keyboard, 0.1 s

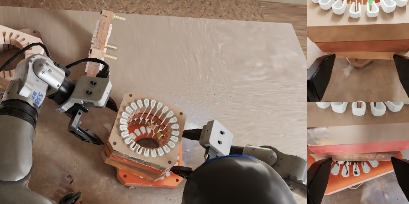R 228 642 252, -79 55 25, 31 1 95, 73. L 80 638 292, 80 55 -24, -29 0 -96, 73. Camera 706, 23 85 47, 96 -26 0

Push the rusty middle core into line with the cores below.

R> d2 f1 q1 L> d2 s2 x1
